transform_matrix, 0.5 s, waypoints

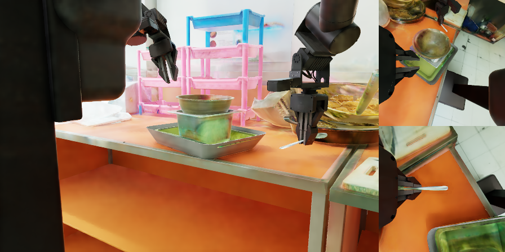R 353 -428 53, -2 -1 -100, 47 88 -1, 8. L 304 7 210, -12 -40 -91, -35 87 -34, 17. Camera -483 -652 240, 79 58 -19, 59 -81 0
right matrix: -0.884 0.468 -0.016 0.353 0.468 0.884 -0.008 -0.428 0.010 -0.014 -1.000 0.053; gripper: 0.008
left matrix: -0.927 -0.355 -0.122 0.304 -0.281 0.872 -0.402 0.007 0.249 -0.338 -0.908 0.210; gripper: 0.017

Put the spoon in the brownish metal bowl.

right matrix: -0.837 0.539 -0.093 0.343 0.534 0.842 0.080 -0.367 0.121 0.017 -0.992 0.171; gripper: 0.000
left matrix: -0.919 -0.382 -0.095 0.371 -0.306 0.845 -0.438 0.082 0.248 -0.373 -0.894 0.230; gripper: 0.018
